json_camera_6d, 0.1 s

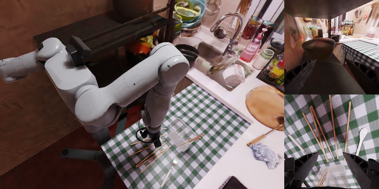R 79 276 914, 13 69 71, -25 -67 70, 65. L -338 -259 1160, 92 -7 38, 30 75 -59, 82. Camera 966, 0 -61 -79
{"right": {"position": [0.079, 0.276, 0.914], "rotation": [-0.959, 0.269, -0.090, -0.254, -0.672, 0.696], "gripper": 0.065}, "left": {"position": [-0.338, -0.259, 1.160], "rotation": [0.244, -0.655, -0.716, 0.295, 0.753, -0.588], "gripper": 0.082}}

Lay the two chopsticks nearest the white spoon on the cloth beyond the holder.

{"right": {"position": [0.030, 0.292, 0.949], "rotation": [-0.944, 0.262, -0.202, -0.331, -0.736, 0.590], "gripper": 0.066}, "left": {"position": [-0.338, -0.259, 1.160], "rotation": [0.244, -0.655, -0.716, 0.295, 0.753, -0.588], "gripper": 0.083}}
